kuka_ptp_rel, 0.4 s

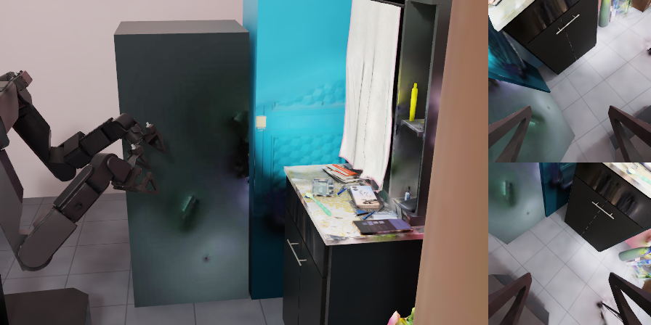R joints -19 10 18 -116 -19 16 83, 546 -83 93, 64 34 -69, 62 -77 19, 99. L joints 24 -23 -11 107 28 -23 -81, 592 192 96, 64 -24 -73, -59 -76 -26, 99. Torso joints 140. Base. Camera 543 -1762 787, 18 92 -34, 98 -19 0

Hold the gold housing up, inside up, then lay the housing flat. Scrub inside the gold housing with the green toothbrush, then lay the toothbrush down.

SET_base({forward 19.1, left -5.2, turn_left 0.00})
